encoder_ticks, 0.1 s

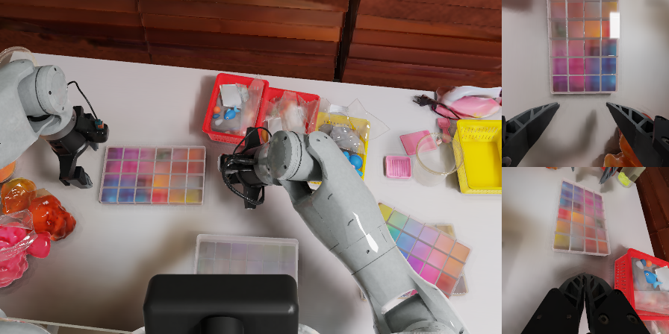R joints -67 -74 57 -92 -36 25 64, 463 15 45, 31 50 -81, 94 -3 34, 0. L joints 13 -40 8 -68 -12 14 -67, 480 292 47, 1 -15 -99, -100 2 -1, 78. Camera -64 -26 1059, 47 0 -88, 0 -100 0
1284,1209,2693,1001,1640,2333,2782,0,2191,1592,2135,1275,1909,2204,1291,78

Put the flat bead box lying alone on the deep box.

1284,1209,2692,1001,1640,2333,2782,0,2227,1571,2132,1317,1892,2171,1321,78
